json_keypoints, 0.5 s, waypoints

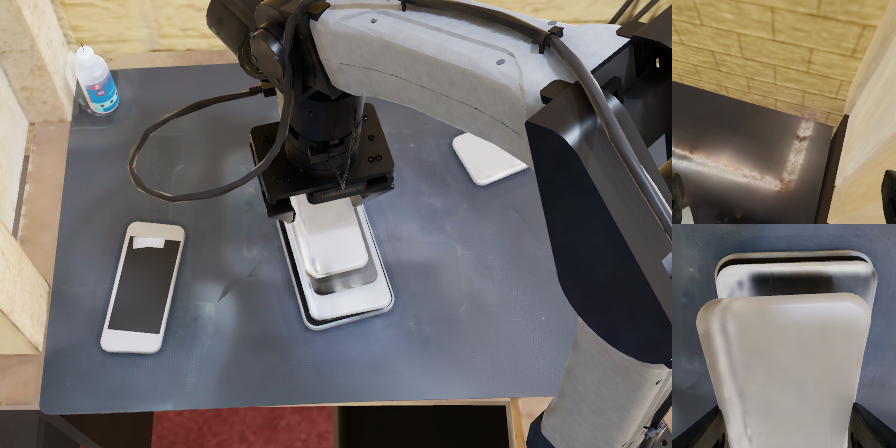R 289 -120 63, -3 1 -100, -9 -100 -1, 58. L 271 274 313, 83 -1 -56, 0 -100 2, 98. Camera -5 4 721, 37 -18 -91, -36 -93 4
{"right": {"points": [293.5, -121.3, 182.6, 293.0, -81.2, 63.0, 285.7, -158.5, 62.3]}, "left": {"points": [171.1, 275.4, 379.7, 271.1, 215.2, 314.3, 270.6, 333.3, 311.6]}}

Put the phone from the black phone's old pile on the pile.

{"right": {"points": [287.3, -123.5, 168.4, 280.6, -87.3, 48.7, 275.0, -158.8, 48.8]}, "left": {"points": [171.0, 275.4, 379.6, 271.1, 215.2, 314.4, 270.6, 333.4, 311.7]}}
